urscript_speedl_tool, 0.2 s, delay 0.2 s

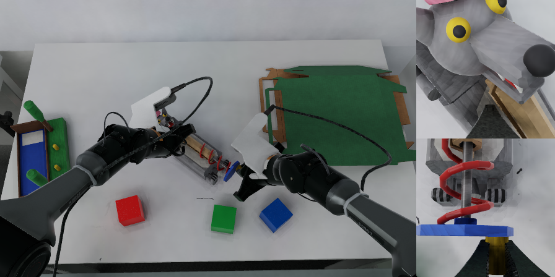R 69 774 276, -38 87 31, 62 0 78, 13. L -82 773 342, 30 88 36, 87 -41 28, 0. Camera 850, -1 91 42, 100 1 0

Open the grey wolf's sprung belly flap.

speedl(in_tool([0.016, -0.017, -0.035, 0.00, 0.00, 0.00]), a=5) # right
rq_move(255) # right
speedl(in_tool([0.000, 0.000, 0.000, 0.00, 0.00, 0.00]), a=5) # left
rq_move(255) # left
